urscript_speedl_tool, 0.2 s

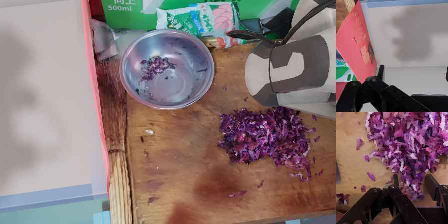R 241 956 525, 0 100 0, -96 0 29, 44. L -302 566 249, -2 89 46, -100 2 -8, 87. Camera 969, 0 88 47, 100 0 0

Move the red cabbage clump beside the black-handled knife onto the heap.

speedl(in_tool([0.016, 0.002, 0.000, 0.00, 0.00, 0.00]), a=5) # right
rq_move(127) # right
speedl(in_tool([0.000, 0.000, 0.000, 0.00, 0.00, 0.00]), a=5) # left
rq_move(1) # left
